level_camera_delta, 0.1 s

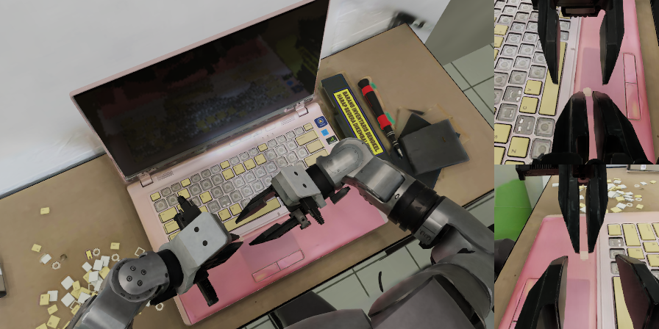R 3 603 148, -82 29 -50, -52 2 85, 33. L -17 602 130, 70 58 41, 52 -2 -86, 5. Camera 671, 0 92 38, 100 0 0

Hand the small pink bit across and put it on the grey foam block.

R497498500501499501501 L498494505502498499497
